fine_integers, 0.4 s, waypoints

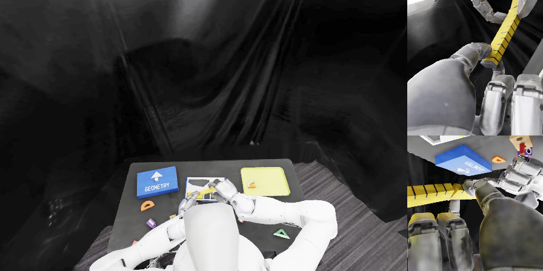R 447 -17 200, 39 54 -75, -83 -14 -54, 18, tips -42 -83 196, -41 -108 196, -22 -77 99, -3 -78 93, 16 -85 82. L 440 52 199, 58 -78 23, 48 9 -87, 8, tips -44 83 193, -45 99 191, -28 75 100, -8 77 94, 9 86 86. Camera -46 25 1231, 66 -2 -75, -7 -100 -3
44720,-1673,19989,-19466,14244,24,1760,-4238,-8332,19604,-4137,-10761,19592,-2230,-7705,9856,-271,-7818,9324,1594,-8508,8246,44014,5241,19921,-1455,15523,-16887,836,-4398,8257,19283,-4497,9885,19145,-2753,7481,9989,-776,7666,9399,940,8595,8613

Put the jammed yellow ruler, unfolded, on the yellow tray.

44727,-1671,19931,-19460,14236,20,0,-4238,-8332,19604,-4135,-10754,19589,-2230,-7705,9856,-271,-7818,9325,1593,-8509,8246,44031,5266,19923,-1495,15465,-16936,2353,-4716,7692,19574,-4668,10392,19377,-2753,7481,9988,-771,7657,9410,939,8596,8613
